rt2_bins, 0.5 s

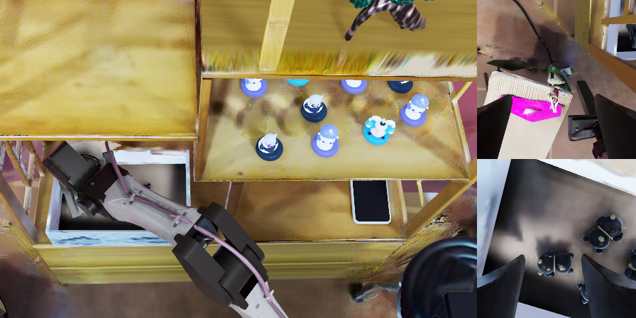R 350 162 36, 50 19 -84, 35 -94 0, 60. L 280 391 308, 45 -4 -89, -3 -100 3, 87. Camera -110 -6 1166, 43 -10 -90, -3 -100 9

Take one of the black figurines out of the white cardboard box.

0 128 127 127 128 128 128 78 128 128 128 128 128 128 0
